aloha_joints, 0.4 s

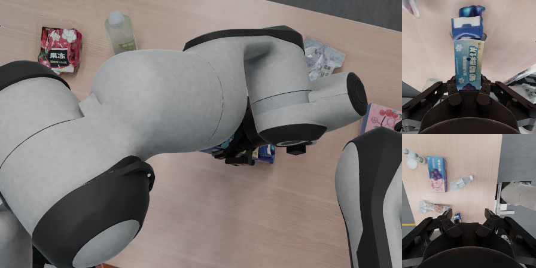R joints 0 -40 -1 -153 1 112 45, 330 -253 317, -2 2 -100, -100 3 2, 85. L joints -22 26 -20 -118 31 106 -28, 400 16 104, -12 60 -79, -98 -21 -2, 54. Camera 92 -21 1066, 30 8 -95, 24 -97 0
[-0.377, 0.446, -0.353, -2.051, 0.544, 1.849, -0.496, 0.63, -0.008, -0.700, -0.014, -2.670, 0.013, 1.953, 0.790, 1.00]

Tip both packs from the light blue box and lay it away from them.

[-0.377, 0.446, -0.359, -2.046, 0.536, 1.833, -0.485, 0.63, -0.008, -0.700, -0.014, -2.670, 0.013, 1.953, 0.790, 1.00]
